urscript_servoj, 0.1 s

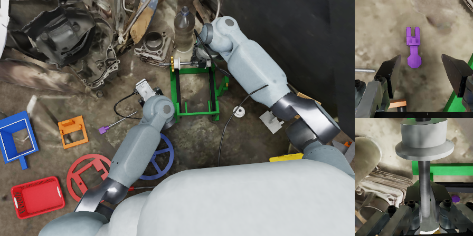R joints -26 75 -13 68 142 29 70, 543 -47 163, 13 25 -96, -99 4 -12, 12. L joints 59 -79 3 -84 -66 18 -62, 460 134 85, 47 17 -87, 49 -87 10, 51. Camera 104 48 1194, 22 -2 -98, -9 -100 0
servoj([-0.4604, 1.3049, -0.2347, 1.1811, 2.4850, 0.5113, 1.2236]) # right
rq_move(225) # right
servoj([1.0247, -1.3794, 0.0502, -1.4668, -1.1503, 0.3118, -1.0799]) # left
rq_move(126) # left

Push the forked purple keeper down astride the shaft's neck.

servoj([-0.4590, 1.3021, -0.2393, 1.1849, 2.4876, 0.5145, 1.2225]) # right
rq_move(255) # right
servoj([0.9654, -1.3665, 0.1137, -1.4025, -1.1903, 0.2689, -1.1116]) # left
rq_move(129) # left
